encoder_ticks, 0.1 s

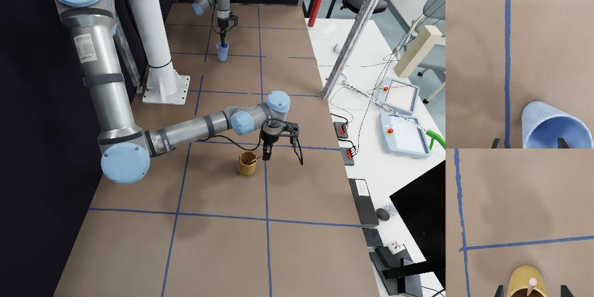R joints 70 -78 96 -86 131 35, 566 -572 181, 0 0 -100, -11 -99 0, 70. L joints -34 -87 -117 -114 -115 -67, 329 373 104, 0 -11 -99, -1 -99 11, 71. Camera 417 -1125 1004, -4 56 -83, 100 6 0
2842,1158,3136,1068,3535,2442,70,1658,1061,720,756,734,1281,71

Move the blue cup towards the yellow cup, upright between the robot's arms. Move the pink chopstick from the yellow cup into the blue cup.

2835,1157,3122,1087,3533,2449,31,1663,1058,731,747,738,1277,31
